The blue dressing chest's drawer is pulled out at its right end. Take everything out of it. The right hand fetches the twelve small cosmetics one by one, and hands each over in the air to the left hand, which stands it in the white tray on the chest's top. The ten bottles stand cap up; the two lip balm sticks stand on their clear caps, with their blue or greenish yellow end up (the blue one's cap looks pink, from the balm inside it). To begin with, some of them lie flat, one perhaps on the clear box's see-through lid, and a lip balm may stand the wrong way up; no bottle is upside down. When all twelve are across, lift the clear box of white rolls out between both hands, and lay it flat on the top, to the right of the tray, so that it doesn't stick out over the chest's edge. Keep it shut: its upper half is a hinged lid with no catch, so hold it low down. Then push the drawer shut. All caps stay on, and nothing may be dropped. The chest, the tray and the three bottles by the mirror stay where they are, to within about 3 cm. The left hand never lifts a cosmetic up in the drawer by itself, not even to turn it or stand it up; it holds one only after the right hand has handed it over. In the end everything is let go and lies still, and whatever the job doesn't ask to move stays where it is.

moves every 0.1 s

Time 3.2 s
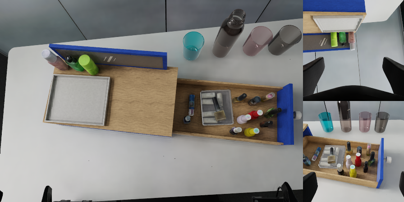C577 R574628233491552585600503509100 L420622230490548587401491493100

R496501504498498499500 L501501504500502500500
R493503508497495498500 L501502508500503500500
R485506516494490497500 L505505520499507501500
R480509523492487496500 L509507531499511502500
R473514531490482496491 L521509541499516504492
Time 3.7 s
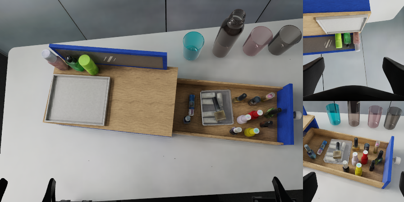C577 R570629237485558580598501517100 L421624234495550587401489501100

R469517537489479497491 L530510546500519505492
R466520539489477498484 L540511545501520507485
R465520539491476499488 L547511543502521507488
R463521537493476500482 L551510540503520507484
R461521535495477501487 L553510537503519506489
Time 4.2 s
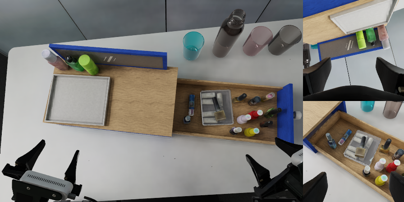C577 R554639252462571559586505550072 L437630254516552584407478531074

R459522534496478501481 L554510535502518504484
R457523533498478500487 L555511533501517503488
R454522532501478499481 L557511530499518500480
R452521532503478499486 L560509529499519498484
R451524531505479497484 L562509526497520494492
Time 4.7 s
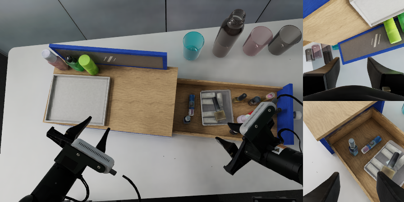C577 R534651262446575539566509575041 L459636268534554577420475554046

R450527530506480495490 L561510524495520492500
R457526530506484494495 L554510519494519491500
R464525531504488494500 L546510513492518491500
R477520524503493495500 L534508507493514493500
R486515517502497497500 L523506503494509495500
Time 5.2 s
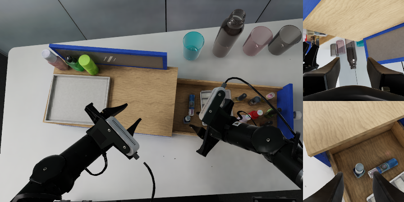C577 R519663272445578531551502586035 L477642275556556561434487574045

R493507510 L513503502496504497500
R496501506 L506501502498501498500
R497498505 L503499502
R498498504 L502499502
R498498503 L502499502
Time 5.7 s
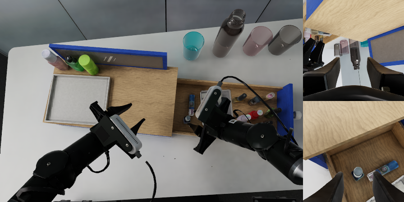C577 R518665273446578531551501586035 L479642275558557558435489575045

R498498503 L502499502
R499499503 L502499501
R499499502
hold
hold
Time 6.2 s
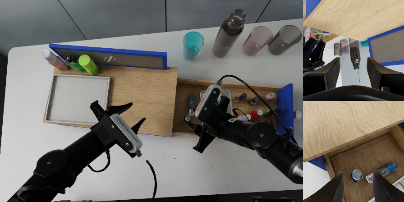C577 R518664274446578531551501586035 L479642275558557558435490575045

hold
hold
R497510502499493497500
R493519504498486495500
R491526504497486495500
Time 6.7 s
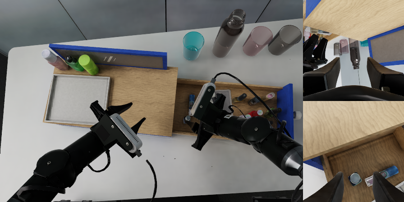C577 R516668275446580527545499590035 L479642275558557558435490575045

R491529501497489496500
R494522500498494498500
R496513500499497499500
R498505500
hold
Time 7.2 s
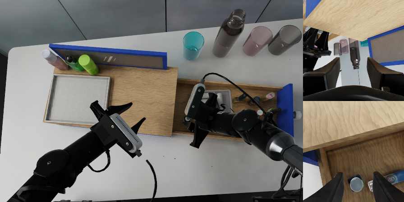C577 R514675276447582522538500593035 L479642275558557558435490575045

hold
hold
R499499499499500500474
R499499499499500500474
R499499499499500500488
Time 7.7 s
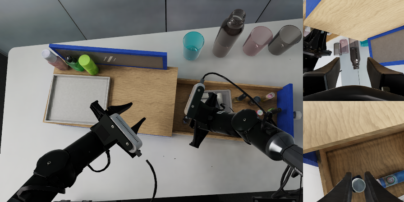C577 R514675276447582522538500593014 L479642275558557558435490575045

R500499499500500501495
R500493499500500501495 L504501500500502500500
R500487499500500502495 L508501500500503500500
R501466500502499505504 L518501498501508501500
R502447502504497507500 L526501497502512502500
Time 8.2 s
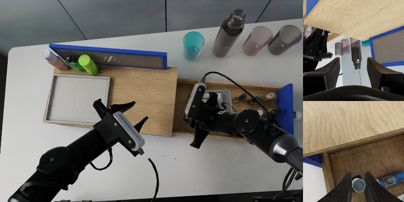C577 R514670276445581522537500593014 L482642276560557556437491577045

R507430505506494509500 L530503496505520503500
R512423505507492509500 L530505495507526504500
R500433507508491509500 L527509499508528504500
R486445508509490509500 L524512504507527503500
R470466505507491507500 L523515509505520502500
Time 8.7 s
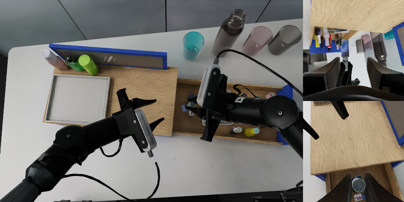C577 R513644280433570524527494596014 L494645277574556538465484592045

R459481501505492505500 L523516510503513502500
R462490496502494503500 L518514507502507502500
R472494496501498502500 L514510503501504502500
R487495500 L509505500501503501500
R495496502 L505502499
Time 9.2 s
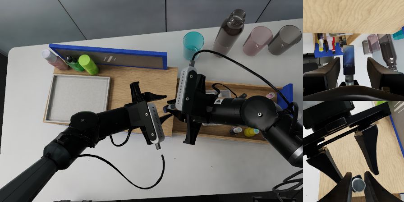C577 R500641278429567520519491598014 L500650281576556532473483595045

R499497503 L502501499
R500497503 L501500499
R500497503 L501500499
R500497503 L501501498
R500498502 L501501498
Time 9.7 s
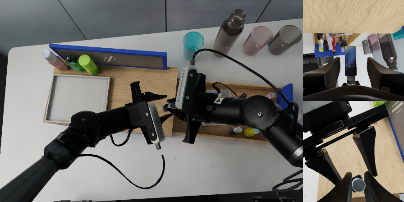C577 R500640278429567521520492598014 L500650281576556532473482595045

hold
hold
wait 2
L502502500
L505504500499498500500
L505504500499498500486
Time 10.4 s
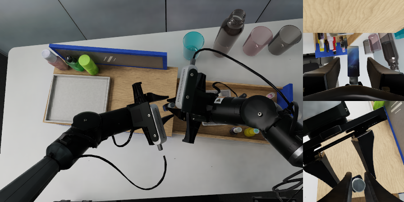C577 R500640279429567521521492597014 L501651280576556532473482595042

L503503501500498500486
L501502501500499500475
L500502501500499501481
L499502500500500501491
L499502500500500501494
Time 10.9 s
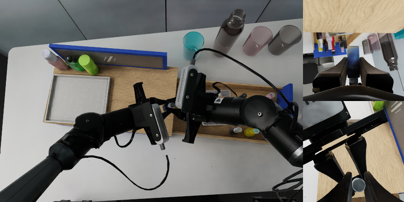C577 R500640279429567521521492597014 L502651280576556533472482594019

R500499500500500500519 L499502500500500501494
R500499500500500500519 L499502500500500501494
R505498497500500500511 L495501502499499500504
R510496494 L492499503
R524504489499502498500 L480499507498496497500
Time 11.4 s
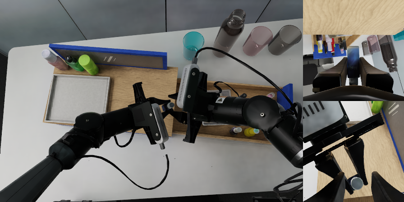C577 R502639279428566523522491597031 L501652281575557534471482594019

R539515485497505496500 L470498510497494496500
R555528483495509493506 L457497514497491494500
R565535483494511490506 L449493518498489492500
R571538482493513489500 L443493519499488491500
R573538480492514489500 L440493519499487491500
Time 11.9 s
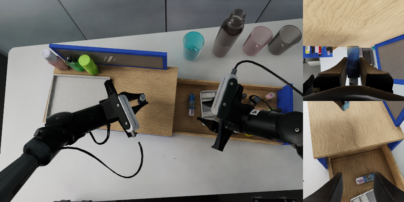C577 R526649275440574529538495592037 L480653287573554542456490589019

R573538478491515489500 L439494518499487491500
R572537476490516489500 L439494518500486491500
R571535475489516489500 L441494519500487491500
R570534474489517490500 L444496520500488491500
R560530475489514492500 L455499521500491493500
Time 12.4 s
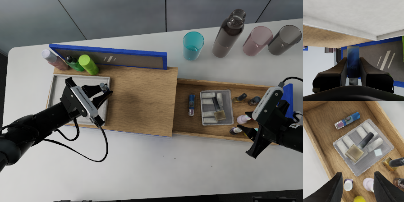C577 R556661270460585534560497580037 L454653295567547557437497577019

R550526475489511494500 L466499524501493494500
R532521480492507496500 L482500520502497496500
R518519483493503498500 L494501513502499497500
R507514486495500499500 L499499507502500498500
R502511489496499500500 L500496504502500498500
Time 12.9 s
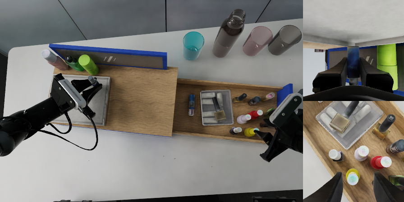C577 R568666266467589532568499573037 L447656301566546560433500574019

R500508491497498500500 L500494503502500498500
R500508491497498500500 L501493503502500498500
R499507491497498500500 L501494503502500498500
R499507491497498500500 L500494503502500498500
R499506493 L501494502
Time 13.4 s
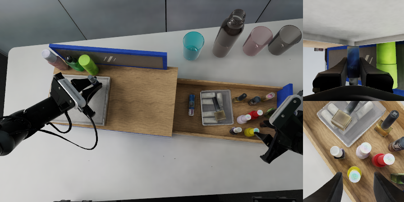C577 R568668265467589531568500574037 L448655301566545560433499574019

R500504496 L500496501
R500502498 L499498501
hold
hold
hold
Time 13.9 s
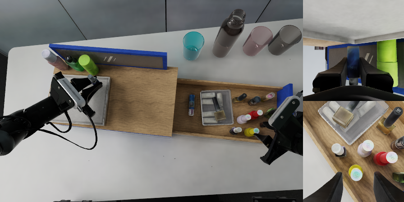C577 R568668264467590530567500574037 L448654301567544560433499574019

hold
R498509501499494500500 L500506501500500499500
R496518502498487499500 L500511501501500498500
R495523504499488499500 L500515501
R495523507500492499500 L499516500
R497515508502497499500 L499514499
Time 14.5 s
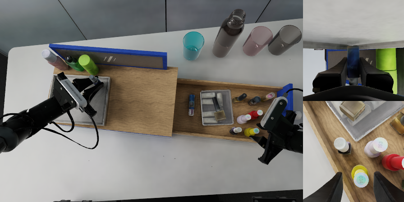C577 R567677264465591522557502582037 L448658303567542561433499575019

R497510506 L500511498
R497504503 L500507497
R498502502 L500507496
R498500501 L500507496
R498500501 L500507496
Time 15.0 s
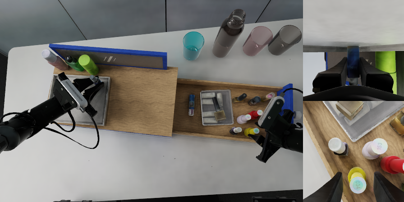C577 R567678265465591523557501582037 L448659303568541561433498575019

R498499501500500500475 L500507496497500499519
R498499501500500500475 L500506496497500500519
R499499501500500501487 L500505496498500500511
R499499501500500500495 L500503497
R499492502500500501495 L495497495
